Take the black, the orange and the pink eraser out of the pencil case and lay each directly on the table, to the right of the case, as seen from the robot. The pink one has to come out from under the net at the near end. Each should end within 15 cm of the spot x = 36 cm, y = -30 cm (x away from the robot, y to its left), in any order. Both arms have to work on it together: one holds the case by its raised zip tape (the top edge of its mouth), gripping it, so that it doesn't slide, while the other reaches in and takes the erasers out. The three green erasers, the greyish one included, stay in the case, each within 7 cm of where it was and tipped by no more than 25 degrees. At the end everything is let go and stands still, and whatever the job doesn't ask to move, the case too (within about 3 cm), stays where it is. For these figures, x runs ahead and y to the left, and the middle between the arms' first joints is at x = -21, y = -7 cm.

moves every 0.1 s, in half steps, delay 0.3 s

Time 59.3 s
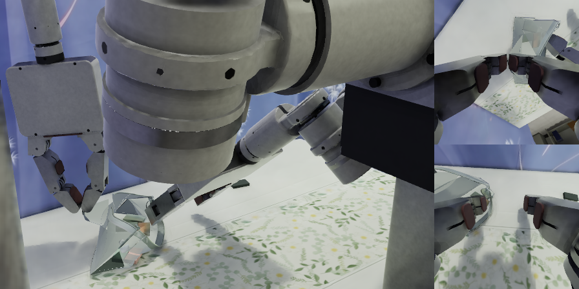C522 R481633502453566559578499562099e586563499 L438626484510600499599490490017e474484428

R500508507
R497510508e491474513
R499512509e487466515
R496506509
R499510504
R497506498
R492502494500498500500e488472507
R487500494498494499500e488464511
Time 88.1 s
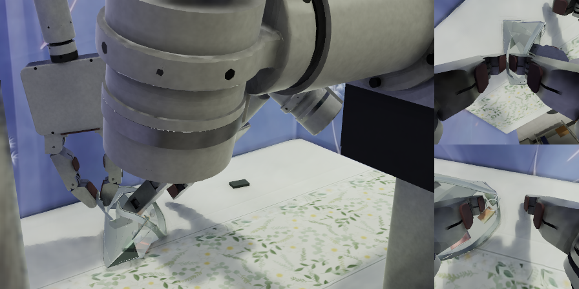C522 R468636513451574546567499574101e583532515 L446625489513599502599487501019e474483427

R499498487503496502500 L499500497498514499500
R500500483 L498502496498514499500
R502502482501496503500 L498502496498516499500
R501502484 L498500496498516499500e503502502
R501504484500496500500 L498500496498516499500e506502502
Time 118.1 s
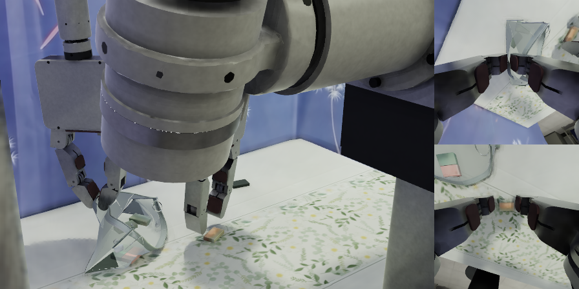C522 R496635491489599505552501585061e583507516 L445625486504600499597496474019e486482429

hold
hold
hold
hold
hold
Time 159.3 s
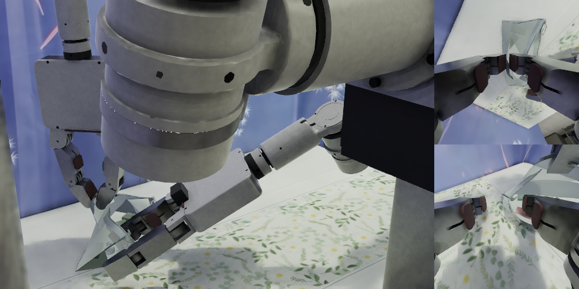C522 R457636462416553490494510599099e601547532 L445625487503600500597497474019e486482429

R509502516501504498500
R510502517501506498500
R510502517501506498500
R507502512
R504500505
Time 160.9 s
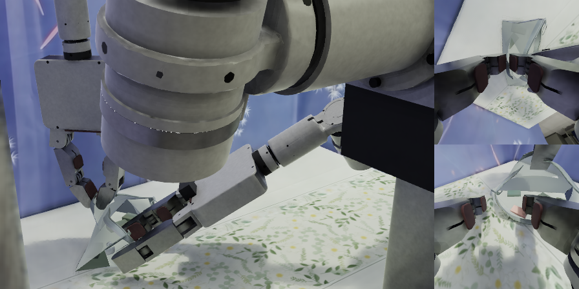C522 R461636469416555496501508600099e600544532 L445625487503600500597497474019e486482429

R482498470
R484500470500496500500
R488502468500494500500
R492504480
R495502487500496500500
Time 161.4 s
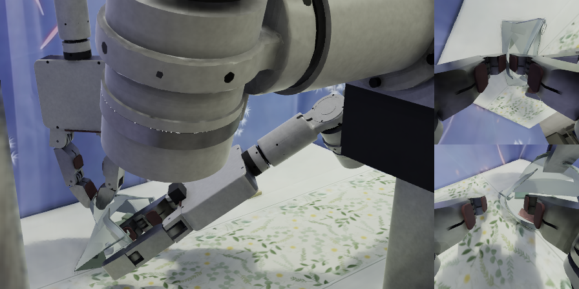C522 R457636462418556494498508600100e596542529 L445625487503600499596497473019e486482429

R502502497
R505502506
R511502512500502500500
R516500516
R519500515500502500500
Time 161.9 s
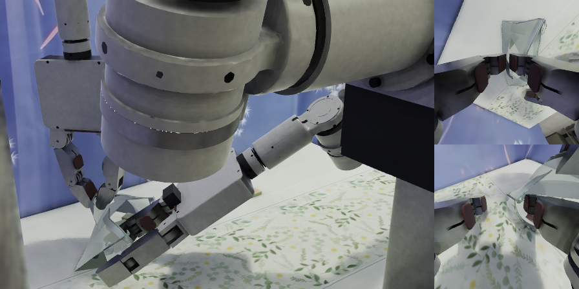C522 R455637459418557491495508600100e595542528 L445625487503600499596497473019e486482429

R518500517
R518502517500504500500
R518502520
R522502510499504497500
R522500507499506497500
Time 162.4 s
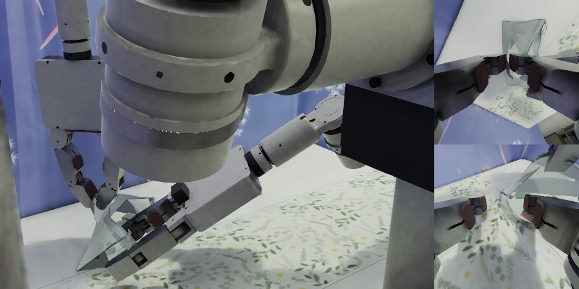C522 R459636463418556493497507600100e598542530 L445625487503600499597497475019e486482429

R522502500500506500500e504512501
R523502494500506500500e504516498
R526504494499508497500
R527502496498510496500
R525502495498514496500
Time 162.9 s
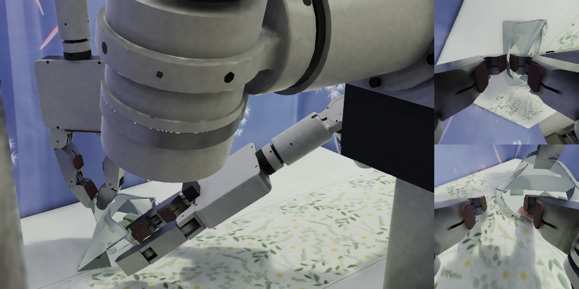C522 R464636466417556498502507600100e599542531 L445625487503600499597497474019e486482429

R524504497499516497500
R518504495499512497500
R513504495497508498500
R505502496
R502502497
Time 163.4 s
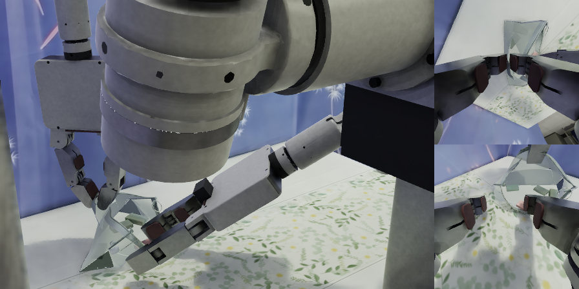C522 R469636466419558507513506599100e596544528 L445625487503600499597497474018e486482429

R501502498
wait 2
R499492502
R495480504
R478484500499496494500
R465494498498492492500
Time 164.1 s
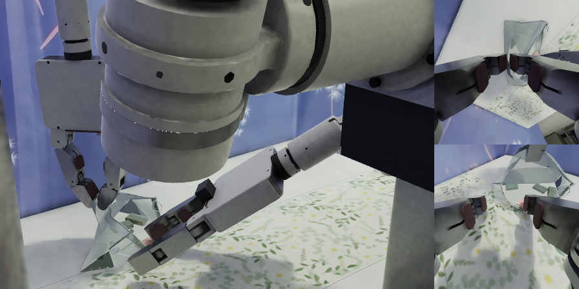C522 R470636466420559509516507599100e595544527 L445625487503600499597497474018e486482429

R456494497498492492500
R455494498501490491500
R456498497498492492500
R460504499498494492500e482482483
R471506500502496494500
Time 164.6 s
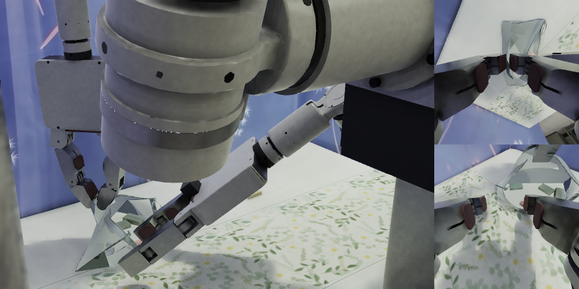C522 R465635464424565503510508599100e593537526 L445625487503600499596497473019e486482429

R482504498
R492502497
hold
hold
hold
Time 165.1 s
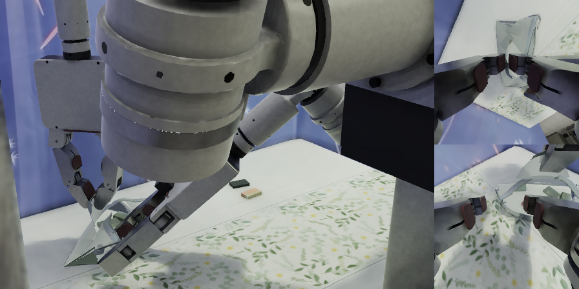C522 R457635464427568500507507600100e589532523 L444625487503600499596497473019e486483429

R504502501
R507500500
R516502499
R521502497
R521500497
R520500499
R514500500
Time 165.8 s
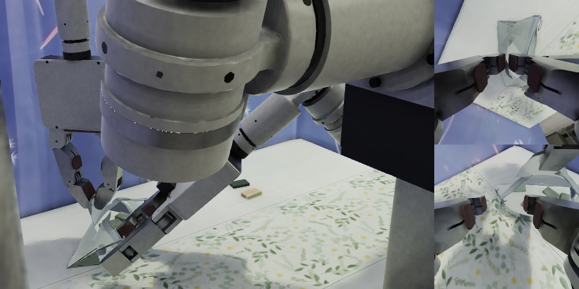C522 R458635464427568500507507600100e589533524 L444625487503600499596497473019e486483429

R509500501
R504500501
R500500500
R500500500
hold
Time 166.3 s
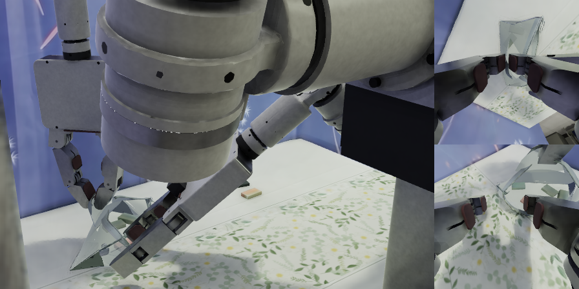C522 R462636464427568500507507599100e591533526 L444625487503600499596497474019e486483429

R501496498
R502490497499498502500
R493490495499494504500
R486494495500494507500
R481498492500496507500
R480504491499496504500
R478502490499496504500
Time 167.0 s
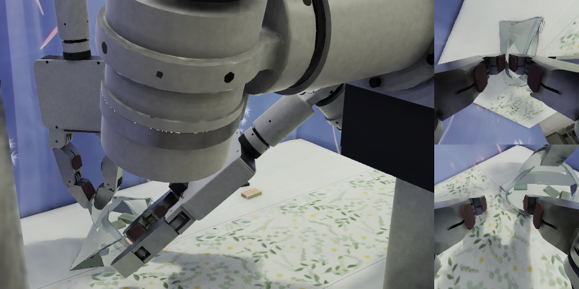C522 R462634462426567498504508600100e592534527 L444625487503600499596497474019e486483429

R478500490500496507500
R477504487
R479510488
R482510490
R486510493
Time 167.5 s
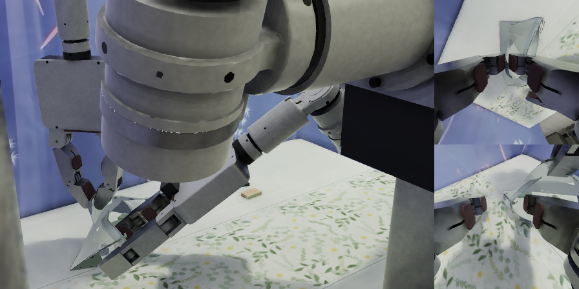C522 R456634460422563495500508600100e592538526 L444625487503600499596497474019e486483429

R491510496
R494508498
R497504501
hold
hold
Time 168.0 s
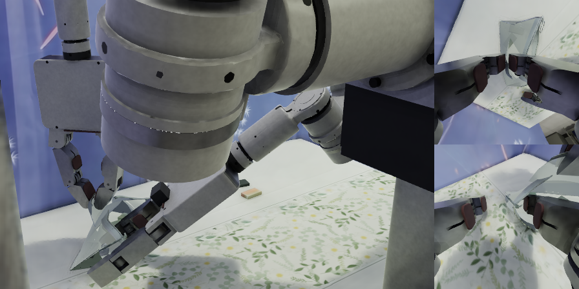C522 R453637458422562495500508600100e591541523 L444625487503600499596497474019e486483429

hold
R502500501
R504500505
R506500509
R507500515
R509500516
R509500516
R509500516
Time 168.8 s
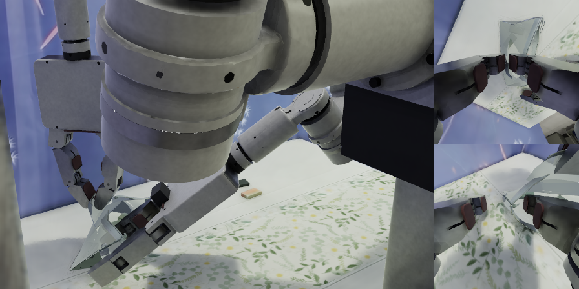C522 R453637460422562495500507600100e591541524 L444625487503600499596497474019e486483429

R509502516
R510502514
R511500512
R512500511
R514500507499502497500
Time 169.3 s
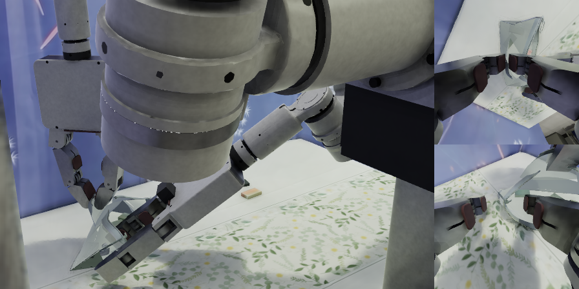C522 R455638463422562495500508600100e594541527 L444625487503600499596497474019e486483429

R511500505
R508498503
R504500501
hold
hold
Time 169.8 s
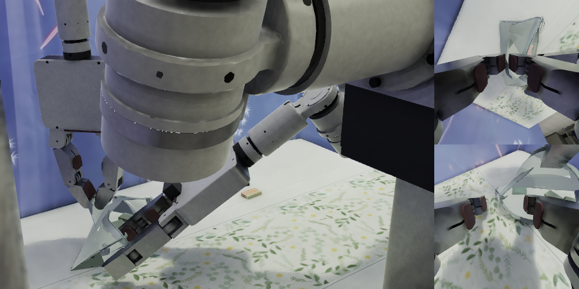C522 R458637465423563495501508600100e595540529 L444625487503600499597497474019e486483429

hold
R504488498498502499500
R507478493
R534476497503510499500
R562480501503520499500
R568488508501524498500
R559494523501526498500
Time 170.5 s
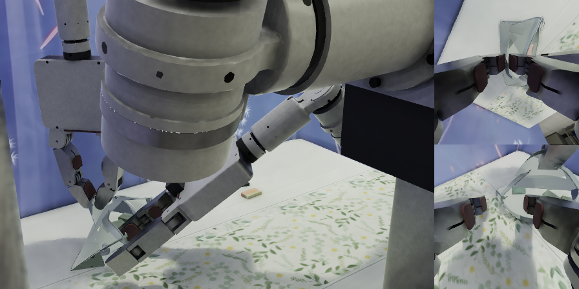C522 R460635466423564498504508600100e595538529 L444625487503600499596497474019e486483429

R545498543504528498500
R536502556504530498500
R531500565502532497500
R530502566502532497500
R519500564502530497500
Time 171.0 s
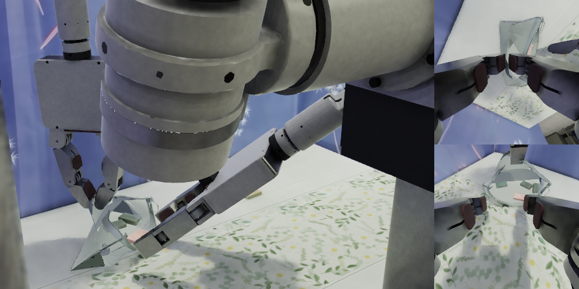C522 R474631474426564519528505596100e592540526 L444625487503600499596497474019e486483429

R511502561502528497500
R484502555503522499500
R463504547503516499500e487510477
R450504541501510498500
R446506536500508500500
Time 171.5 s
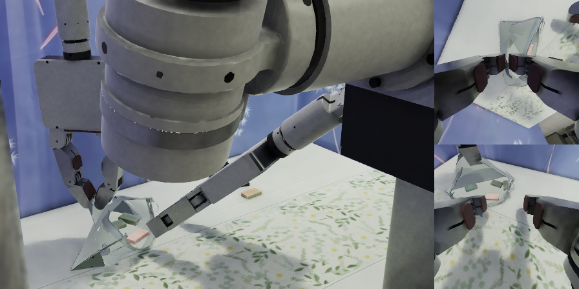C522 R479632492436566539553501585100e589542520 L444625487503600499596497474019e486483429

R458510529
R470516518
R483514510
R490510508
R495506504
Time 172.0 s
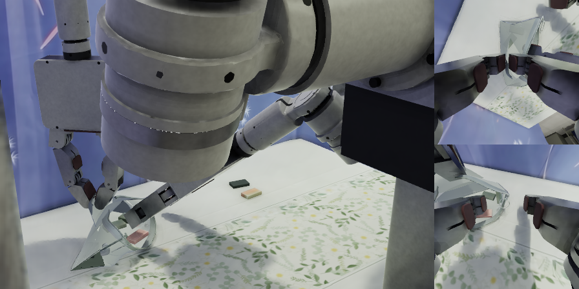C522 R468635501439565545560501580100e586543515 L444625487503600499596497474019e486483429

hold
hold
hold
R502502497
R503504495
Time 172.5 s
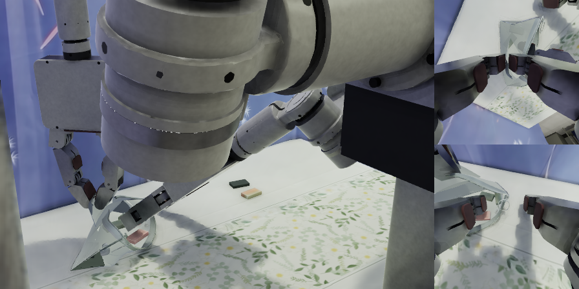C522 R466637503439565545560501580100e586544515 L444625487503600499596497474019e486483429

R510504492
R515502489
R516500487
R516500487
R517502485
R518502488
R518502488
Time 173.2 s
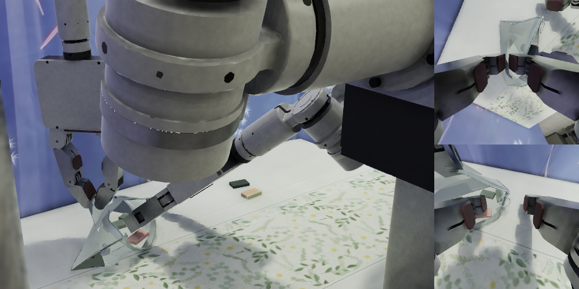C522 R469636501439565545560501580100e586545514 L444625487503600499596497474019e486483429

R518500488
R519500486
R519502486
R520502489501498498500
R520502489501496498500
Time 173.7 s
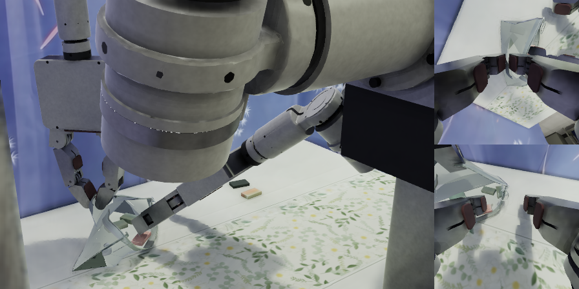C522 R473636498439565546561501579100e586546515 L445625487503600499596497474019e486483429

R521502490500492500500e518512520
R521502495500490500500e524512529
R517504497498494499500
R511502498500496500500
R506500499
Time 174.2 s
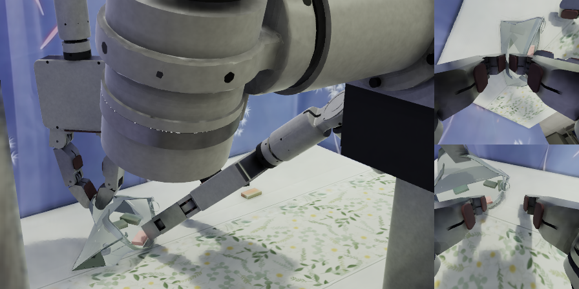C522 R478637495437565543557500582100e588547517 L445625487503600499596497473019e486483429

hold
hold
hold
R496492502501494496500
R491484503501488491500
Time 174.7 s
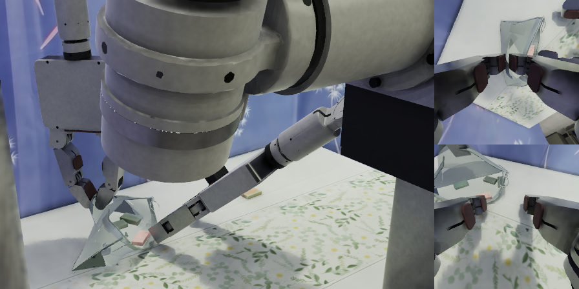C522 R481637494437565541555500584100e591547520 L445625487503600499596497473019e486483429

R477478509501484488500
R468478512502482487500
R460482516501484488500
R455490513501484488500
R453492516501486488500e487438498
R453494516501486488500e483432493
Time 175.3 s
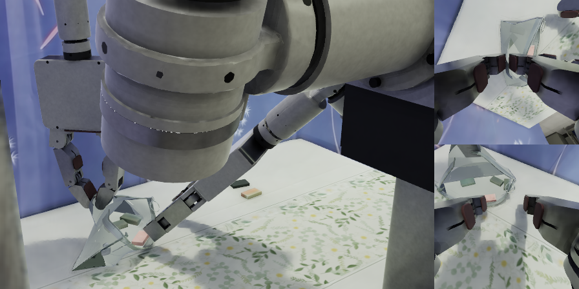C522 R476634493438572532542495591100e591539524 L445625487503600499596497473019e486483429

R452490513501486491500
R455492513501486491500
R468506507501492496500e485468483
R481514504e486478481
R491514503
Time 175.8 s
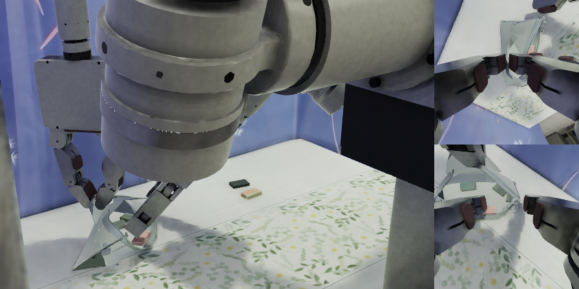C522 R465634497443578524528491596100e588527524 L445625487503600499596497473019e486483429

R494508501
R497504501
hold
hold
hold
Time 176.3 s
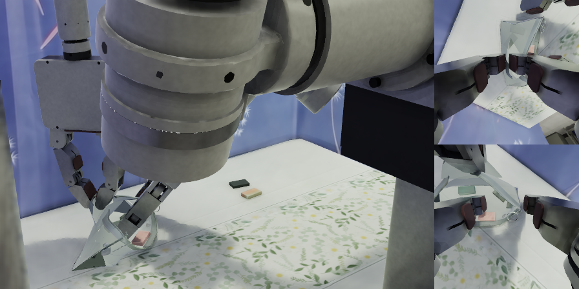C522 R460635498442578524526490596100e586523521 L445625487503600499596497473019e486483429

R500502500
R501502498
R503502499
R504502498e498486496
R506502499e498484496
hold
R502500501
R504500498
R506500499
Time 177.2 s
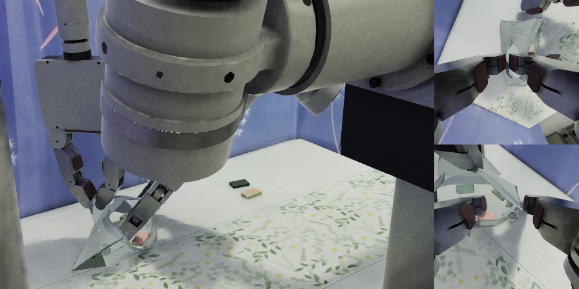C522 R461637498443578524526490596100e585522521 L445625487503600499596497473019e486483429

hold
R504500501
R504500501
R504502498
hold
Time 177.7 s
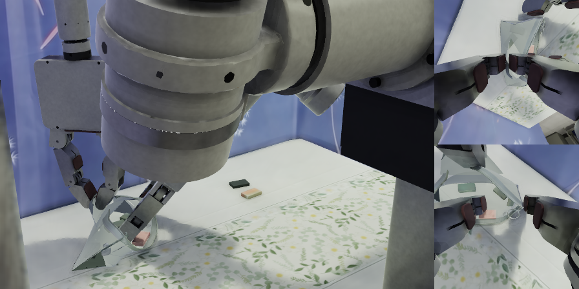C522 R462636497443578523526490596100e586521521 L445625487503600499596497473019e486483429

R504500501
R504500501
R506500499
R506500499
R506502499
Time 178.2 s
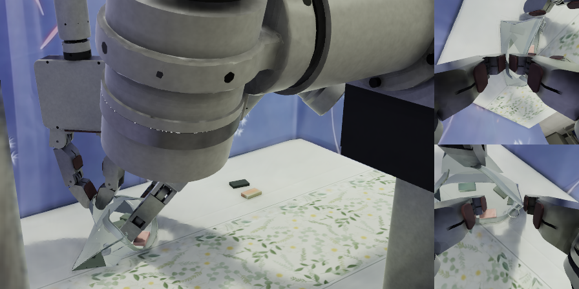C522 R462636497442578523526490596100e586521521 L445625487503600499596497473019e486483429

R506502499
R503502499e498492496
R503500499e498492496
R504500501
R506500499
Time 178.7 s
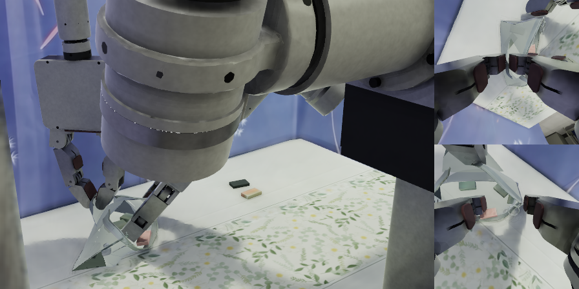C522 R464636497442578523526491596100e586521522 L445625487503600499596497474019e486483429

R506500499
R506500499
R506500499
hold
hold
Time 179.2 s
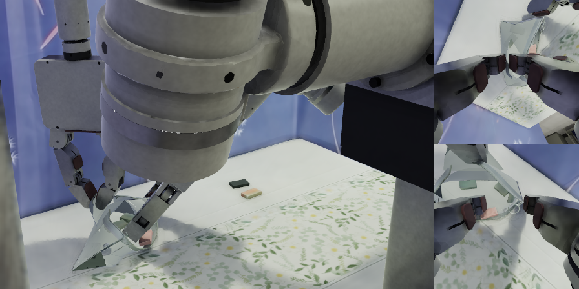C522 R465636496442578523526490596100e586520522 L445625487503600499596497474019e486483429

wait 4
R498500506502500497500
R498500513
R498498513
R500500514
R504500512
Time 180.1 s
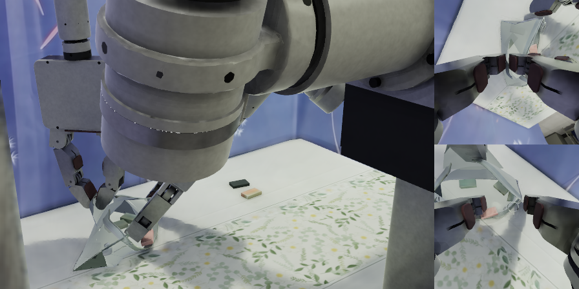C522 R465636496443579524526490596100e586519522 L445625487503600499596497474019e486483429

R509500508
R514498505
R515498503
R518498498
R518498498
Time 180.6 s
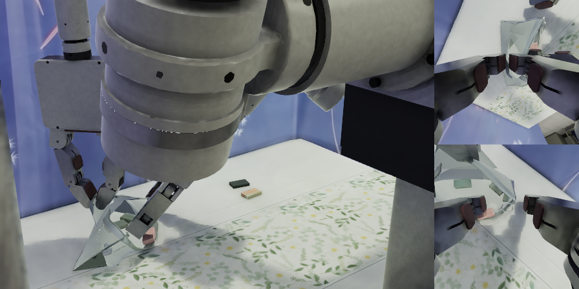C522 R466636500443579524526489596100e587519523 L445625487503600499597497474019e486483429

R518498498
R518500498
R518502498
R521504497
R523506499
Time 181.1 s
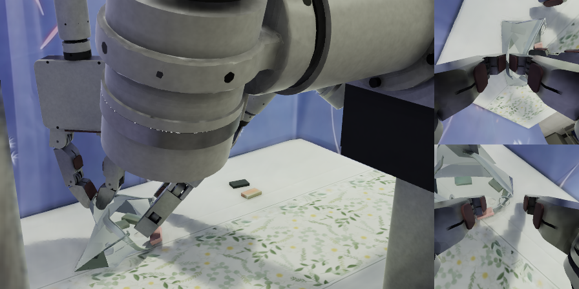C522 R470635499443579524526489596100e589518526 L445625487503600499597497474019e486483429

R524506500
R529504500
R534502499
R500500500500500500500
R500500500
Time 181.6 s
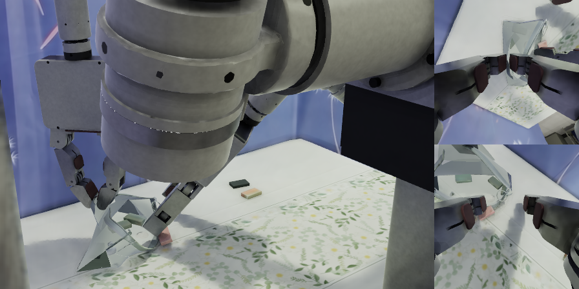C522 R475634499442578524527490596100e591517528 L445625487503600499597497474018e486482429

R497494501
hold
hold
hold
R496502499
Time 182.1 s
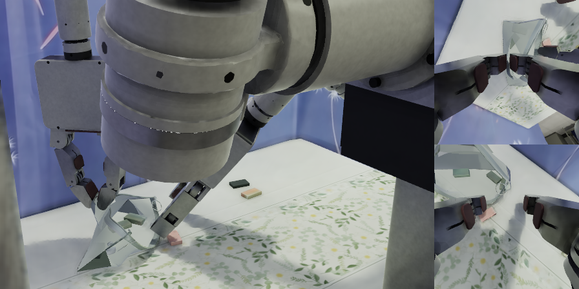C522 R478636499443579525527489596100e592517529 L445625487503600499596497474019e486482429

R490504500499498497500
R493504500
R496502502501500496500
R504504505497502493500
R508500506496504492500
R515500510496504492500
R520498514496504492500
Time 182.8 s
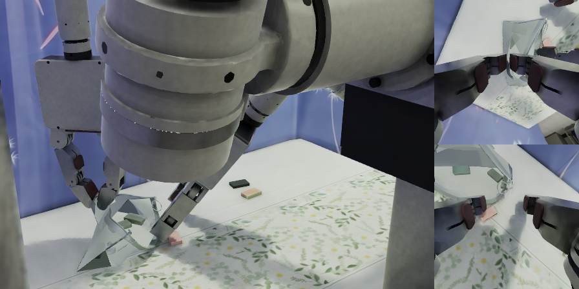C522 R477637498446581523526490596100e591516528 L445625487503600499596497474019e486482429

R525498513494506491500
R528498512494506491500
R532500510494506491500
R536500510494504491500e508464503
R538500512494506491500e508460503
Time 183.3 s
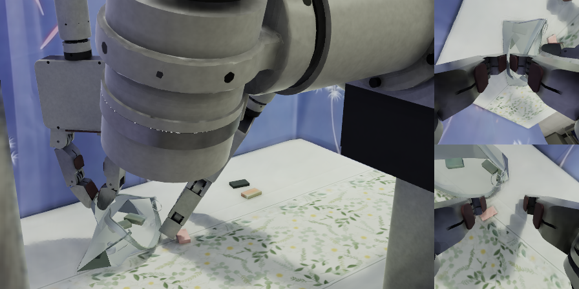C522 R482637501454586521529492595100e592512528 L445625487503600499596497474019e486482429

R539500514495506489500
R539502510492504490500
R539500510492504490500
R535500509494504491500e509470501
R529500508496504492500e505466496
